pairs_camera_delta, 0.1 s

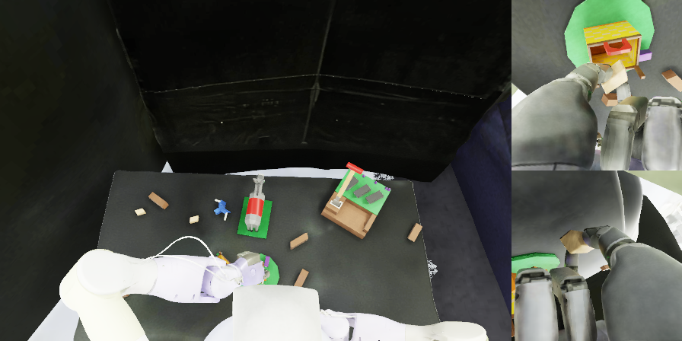R 65 481 1161, -50 54 68, 36 84 -40, 15, tips -37 -92 191, -36 -114 192, -18 -81 94, 4 -77 91, 19 -89 78. L -7 332 1157, -3 20 98, 91 -40 11, 14, tips -39 90 191, -39 113 192, -19 77 97, 5 76 97, 19 85 80. Camera 1285, 1 -48 -88

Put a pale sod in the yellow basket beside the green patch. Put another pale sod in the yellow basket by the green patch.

R: position x=+0 y=+0 z=+0 grip=-15 thumb thumb_x=+0 thumb_y=+0 thumb_z=+0 | L: position x=+0 y=+4 z=+6 rotation rx=+0.2 ry=-0.5 rz=+0.2 grip=-14
